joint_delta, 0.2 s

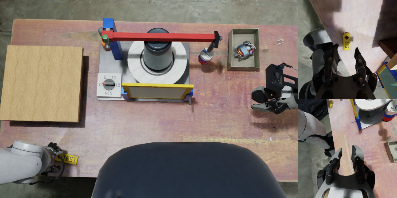R joints 40 -69 -114 -90 -28 -48 -68, 330 -288 244, -12 76 -64, 89 -20 -41, 30. L joints -27 -23 85 -127 -111 10 32, 147 343 77, 0 0 -100, 98 -19 0, 45. Camera 188 23 1067, 17 0 -98, 3 -100 0

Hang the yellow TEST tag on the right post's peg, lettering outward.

R500500500500500500500499 L508505499505499492499501
